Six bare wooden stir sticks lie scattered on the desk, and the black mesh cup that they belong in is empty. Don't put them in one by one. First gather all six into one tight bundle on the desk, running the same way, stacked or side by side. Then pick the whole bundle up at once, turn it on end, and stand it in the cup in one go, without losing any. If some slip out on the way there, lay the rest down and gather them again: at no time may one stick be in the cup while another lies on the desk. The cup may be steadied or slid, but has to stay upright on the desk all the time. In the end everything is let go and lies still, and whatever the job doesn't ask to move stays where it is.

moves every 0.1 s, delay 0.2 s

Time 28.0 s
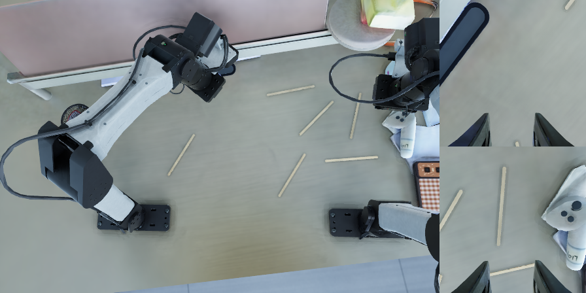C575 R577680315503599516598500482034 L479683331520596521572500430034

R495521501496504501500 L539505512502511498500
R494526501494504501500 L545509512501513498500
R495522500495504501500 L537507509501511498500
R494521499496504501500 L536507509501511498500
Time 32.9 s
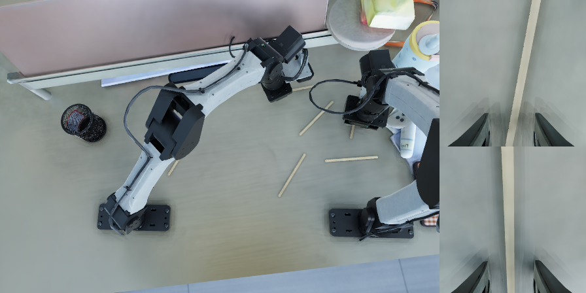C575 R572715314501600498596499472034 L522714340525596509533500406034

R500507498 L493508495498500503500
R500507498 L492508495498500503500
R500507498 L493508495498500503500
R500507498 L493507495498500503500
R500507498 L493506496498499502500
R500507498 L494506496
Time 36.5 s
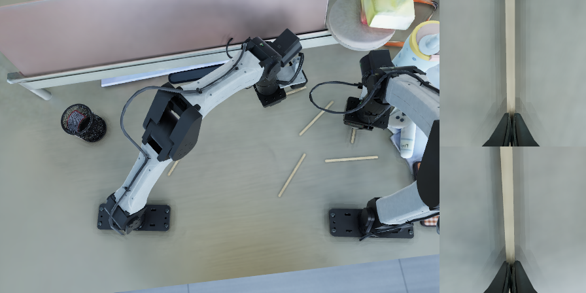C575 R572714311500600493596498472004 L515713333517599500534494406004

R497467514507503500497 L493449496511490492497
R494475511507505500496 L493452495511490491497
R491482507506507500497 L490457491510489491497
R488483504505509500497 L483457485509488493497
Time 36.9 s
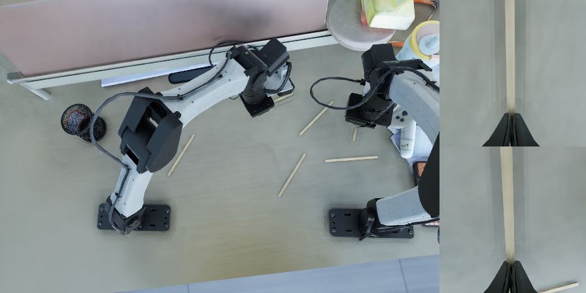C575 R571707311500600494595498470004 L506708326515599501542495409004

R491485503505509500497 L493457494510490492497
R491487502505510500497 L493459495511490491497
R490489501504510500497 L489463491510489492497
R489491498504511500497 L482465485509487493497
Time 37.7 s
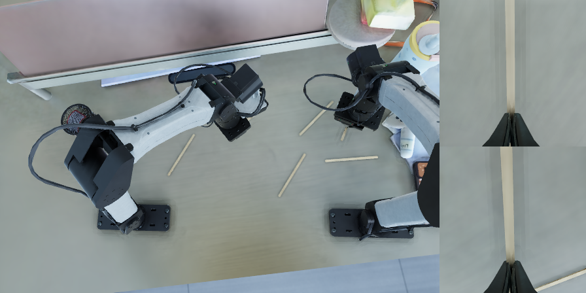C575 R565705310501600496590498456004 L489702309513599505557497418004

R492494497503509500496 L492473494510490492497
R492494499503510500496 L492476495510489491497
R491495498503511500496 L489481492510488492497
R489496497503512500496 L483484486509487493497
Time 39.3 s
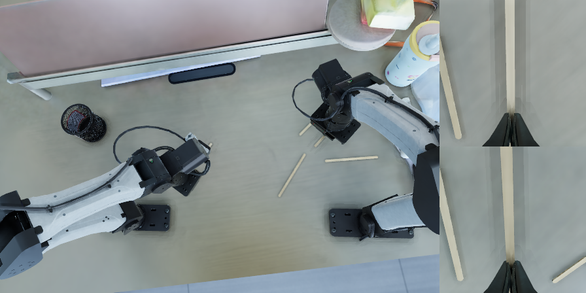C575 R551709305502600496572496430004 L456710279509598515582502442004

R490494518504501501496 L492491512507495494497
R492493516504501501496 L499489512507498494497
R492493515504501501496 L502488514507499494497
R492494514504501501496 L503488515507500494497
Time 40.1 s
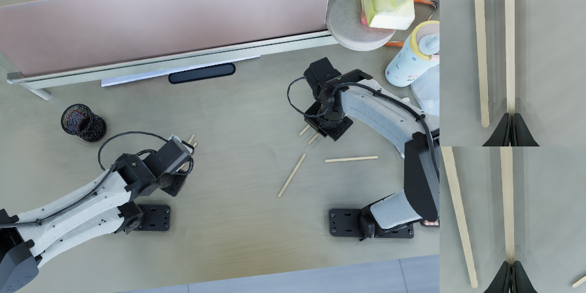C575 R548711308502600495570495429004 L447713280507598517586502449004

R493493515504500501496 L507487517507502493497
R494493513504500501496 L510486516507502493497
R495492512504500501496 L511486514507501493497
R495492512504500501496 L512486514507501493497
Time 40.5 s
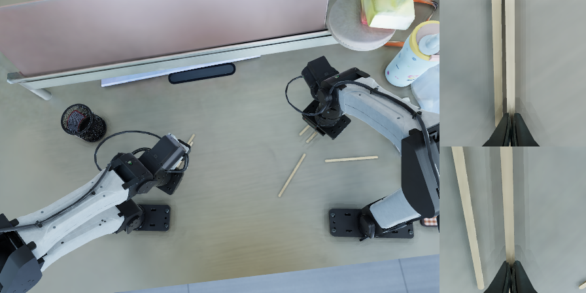C575 R547711309502600496570495429004 L445714281507598516586503449004

R496492512503501501496 L512486514507500493497
R496492512503501501496 L512486514507500493497
R497494508 L510487511506500495497
R499497503 L508489509504500496497
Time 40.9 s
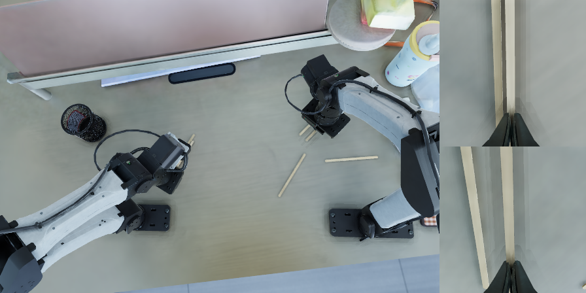C575 R546710311501600497570497429004 L445713281509598518586502448004

L507491508503500497497
L506492507503500498497
L504494505
L502497503
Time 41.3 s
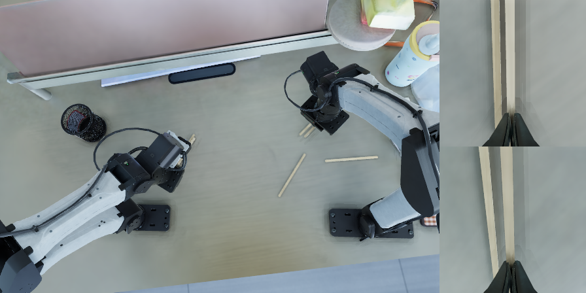C575 R546709312501600499570499428004 L447712283512597521586501448004

L501498501
hold
hold
hold
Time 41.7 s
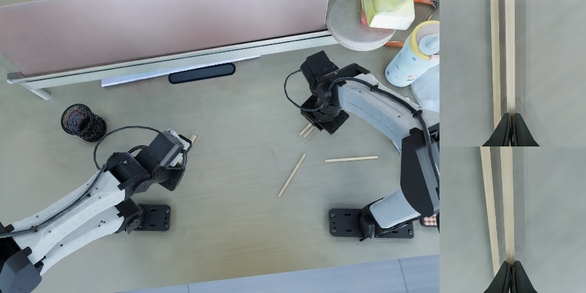C575 R546709313500600499570499428004 L448711284513597522586500448004

R499501502 L498500501
R497501504 L495501503
R495502505 L494502503
R495503505 L493504503
R496504504 L494506502500502500497
R497505503 L495508500
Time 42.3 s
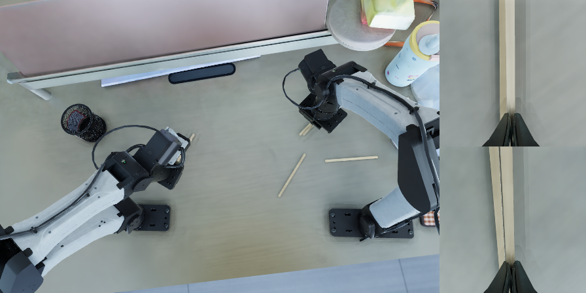C575 R545710314501600499570499428004 L446710285513597523586501449004

R498505502 L495511496498503501497
R498505503 L495513493497502501497
R498505503 L494515492496501502497
R499506502 L492517490495501502497
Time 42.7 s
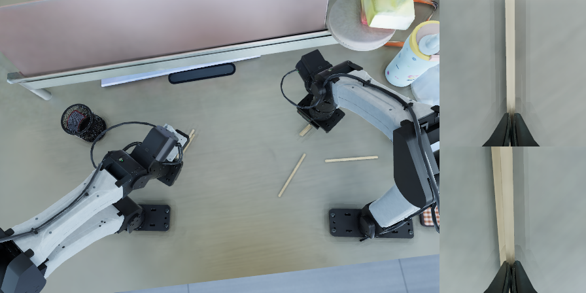C575 R544711314501600497570497428004 L447710288515596526586501449004

R499505501 L492516490495501503497
R500504500 L492515489495501503497
R500503499 L493514490496501502497
R500503499 L493514490496501502497
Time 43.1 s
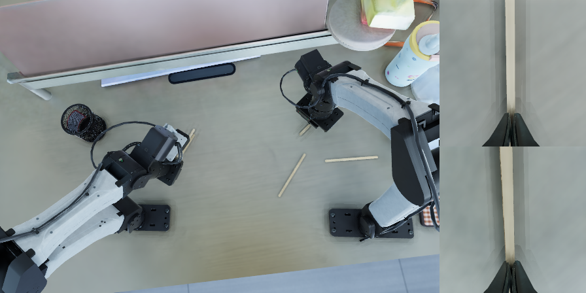C575 R543712315501600498570498428004 L447710288516595526586500448004

R501503499 L493514490495501503497
R501503499 L493513490495500503497
R501503498 L494510492496500502497
R501503497 L496506495
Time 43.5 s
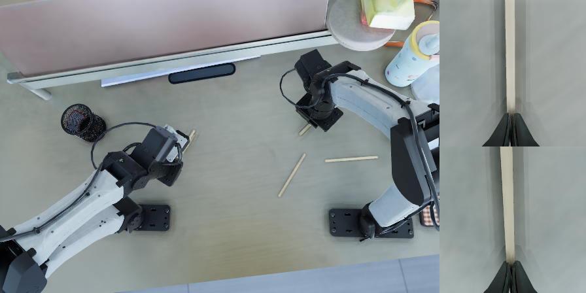C575 R543712315501600499570499428004 L446712287515596525585500448004

R502503496 L498503497
R502502496
R502502496
R502501498
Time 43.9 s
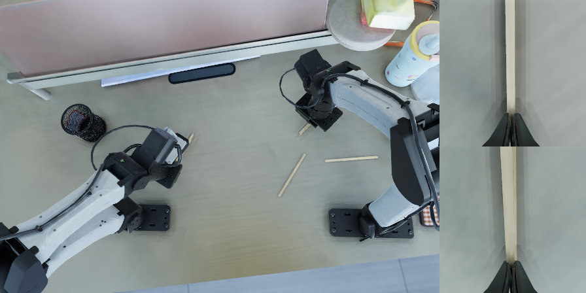C575 R543713316500600499570499428004 L445713286514596522585500448004

R501501498
hold
hold
hold
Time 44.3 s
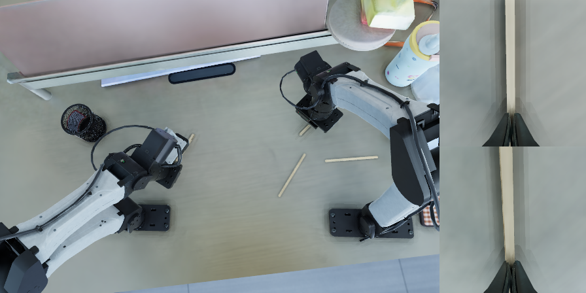C575 R543713315501600498570498428004 L445713286514596522585500448004

hold
L500500500500500500530
L500500500500500500530
L500500500500500500518
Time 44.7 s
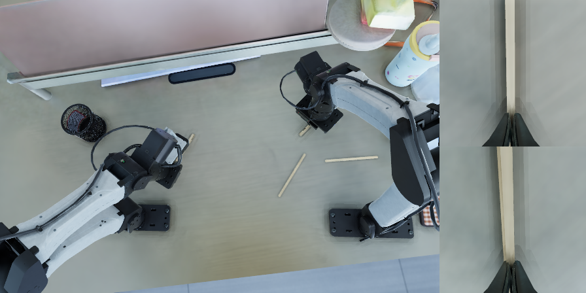C575 R543713315501600498570498428004 L445713286514596522585500448009

hold
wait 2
R500499501 L504500507
L507501512
L509500516
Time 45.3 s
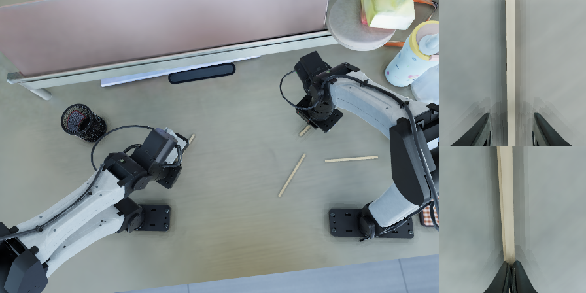C575 R543713315501600498570498428004 L445714286514597522585500448032

L508496515
R499499502 L508497513
L508499512501500500500
L508500513
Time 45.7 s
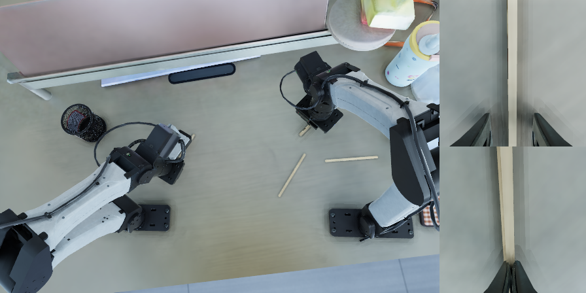C575 R543713315501600498570498428004 L446715288513597521585500448032

R499499502 L507502511
R499499502 L505503510
R499499502 L504504509
R498499502 L503505507
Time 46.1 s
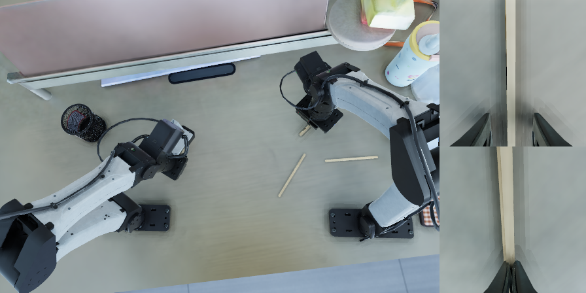C575 R543713315501600498570498428004 L449715292513597522585500448032

R498499503 L501505504
R500500500 L500500500500500500500
L500500500
hold
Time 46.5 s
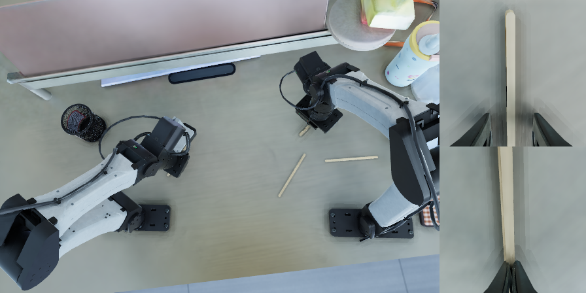C575 R543713315501600498570498428004 L450715293514596523585500448032

hold
R500500499 L499503499
R499500500 L499505499
L499505499
L499504499
L499504499
L499504499
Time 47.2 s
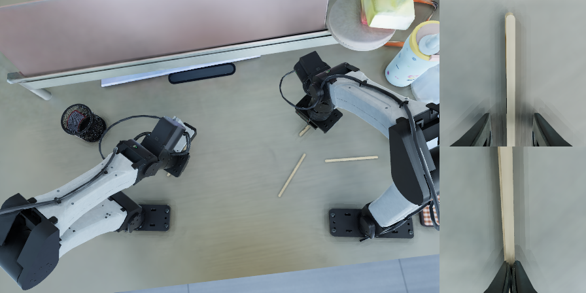C575 R543713315501600498570498428004 L450715293514596523585500448032

L499504499
L499504499
L499504499
L499504499
L499504498
L499504498
L499504498
L499504498
L499504498
R500500500499500500529 L499504499499500500468
R500500500499500500529 L499504499499500500468
R500500500499500500519 L499504497499500501490
L498504496
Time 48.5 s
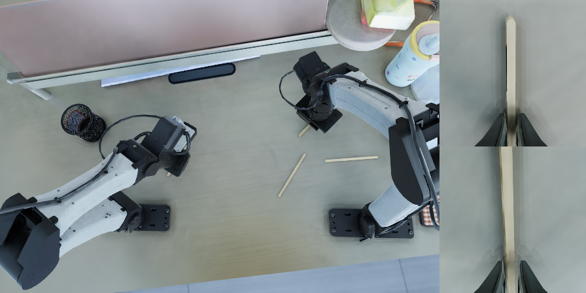C575 R543713315501600498570498428022 L450715294514596524585500448008

L498504496
L498504497
R500500502 L498495496
R501500502 L498486496
R502500503 L507473497
R502500502 L518462502
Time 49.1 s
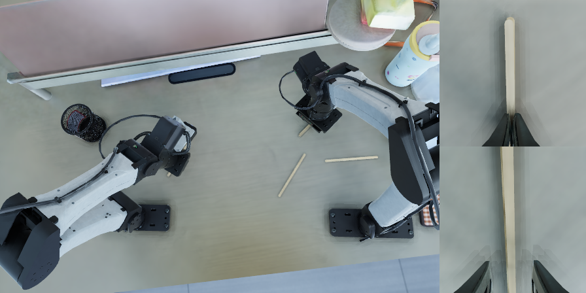C575 R543713315501600498570498428032 L450715293514596523585500448004

R502500502 L524461509505499496497
R503500502 L535469512507498495497
R503500503 L541481507505497496497
R504500503 L545488504504497498497
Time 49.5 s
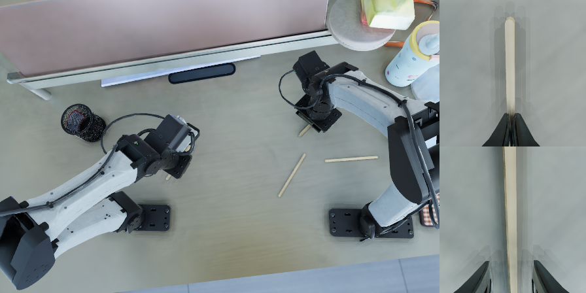C575 R543714315501600498570498428032 L453708290512598518584500445004

R504500503 L534489506504495498497
R504500503 L536488508505494497497
R504500503 L542488508506495496497
R504500503 L550489507506496496497
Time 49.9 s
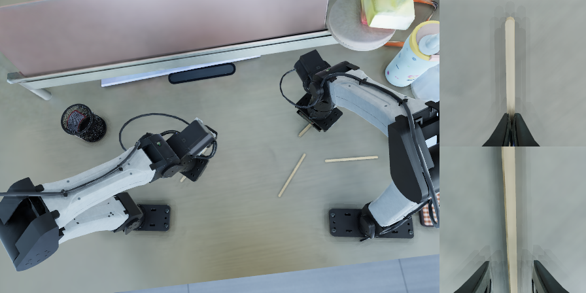C575 R543714316501600498569498428032 L463708288511598516582500443004

R504500503 L538489508505495496497
R504500503 L539489508505495496497
R505500504 L544489507505496496497
R505500504 L552490505505497496497
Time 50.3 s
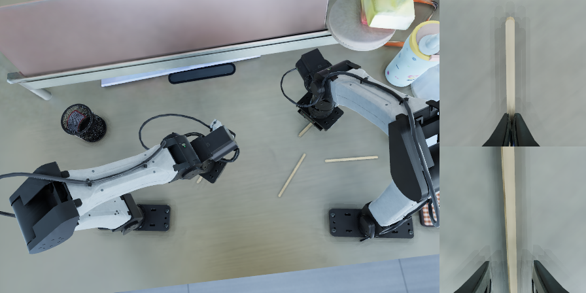C575 R544714316501600498569498428032 L474708287511598517583501444004

R504500503 L540489506505496496497
R504500503 L540489505505496496497
R504501503 L545489505505496496497
R505501504 L552491503504497496497
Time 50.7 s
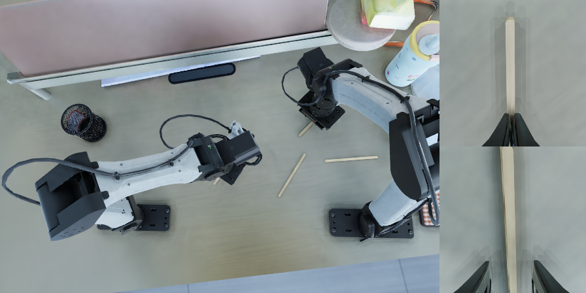C575 R545714317501600498569498428032 L486708286510598518583501444004

R504501503 L538491503504497497497
R504501503 L537491502504497497497
R504501503 L542491502504497497497
R504502504 L549493500504498497497
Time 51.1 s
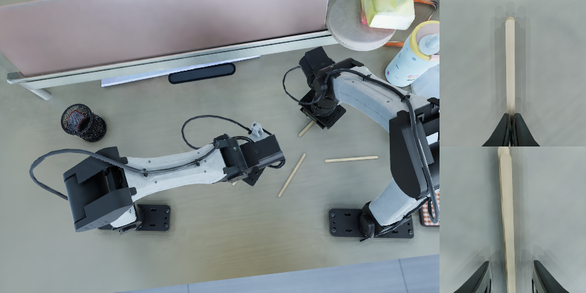C575 R546714317501600498569497428032 L498709286512598518583501444004

R504502503 L538492501504498497497
R503502503 L532493499504497497497
R503501503 L529494498504497498497
R503502503 L530495496503497497497
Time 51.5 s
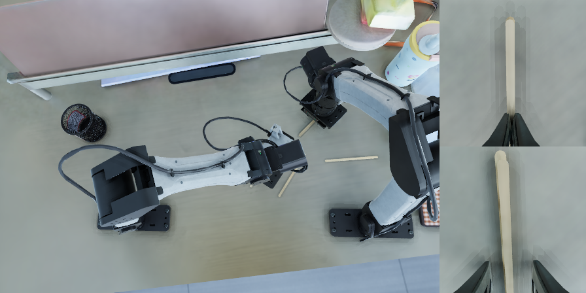C575 R547715318501600497569497428032 L510709284512597519583501444004

R503502503 L526496496503498498497
R502502503 L520494499503498497497
R502502503 L519493500504498497497
R502502503 L517493500504498497497
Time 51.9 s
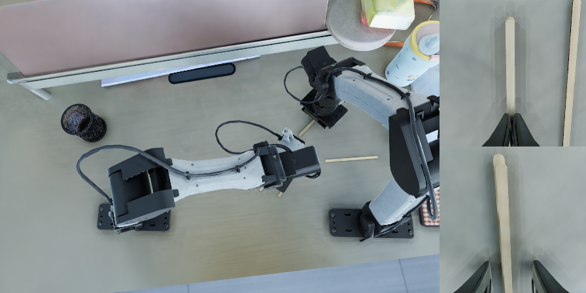C575 R547715318502600497569497428032 L516711282512597519583501444004

R502502503 L518494499503498498497
R502502502 L517494498503498498497
R501502501 L517494499503498497497
R501502500 L516494498503498497497
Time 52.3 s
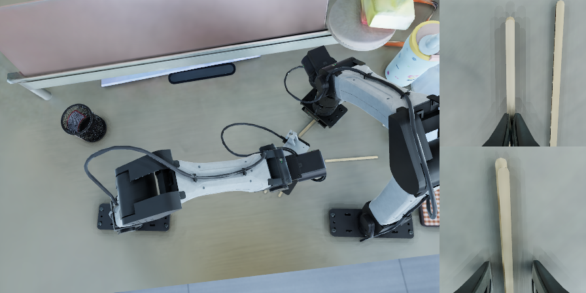C575 R547715318501600497569497428032 L519712281512597519583501444004

R501502499 L515494499503498498497
R501502499 L513493501504498498497
R501502499 L511492502504498497497
R501502499 L510491503504498497497
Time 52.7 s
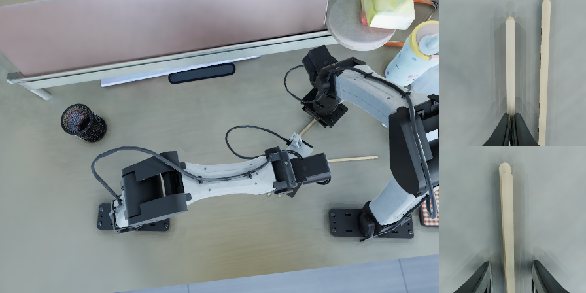C575 R547715319501600498570498429032 L521712279512597519583501444004

R500502499 L508492503503498498497
R500502499 L508492503503498498497
R501502498 L508493502503499498497
R501502498 L505496502
